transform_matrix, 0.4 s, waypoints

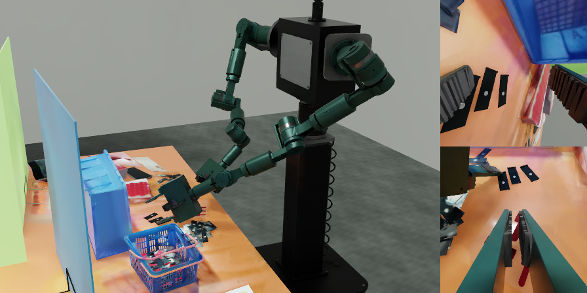R 444 -3 59, 74 9 -66, 11 -99 -1, 8. L 601 37 51, 73 -46 -51, 35 -39 85, 80. Camera 932 1682 911, -31 -89 -34, -94 34 0
right matrix: 0.660 0.111 0.743 0.444 0.070 -0.994 0.087 -0.003 0.748 -0.006 -0.664 0.059; gripper: 0.008
left matrix: 0.593 0.349 0.725 0.601 0.795 -0.393 -0.462 0.037 0.124 0.851 -0.511 0.051; gripper: 0.080

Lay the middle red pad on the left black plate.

right matrix: 0.651 0.120 0.750 0.443 0.080 -0.993 0.089 -0.004 0.755 0.002 -0.656 0.066; gripper: 0.005
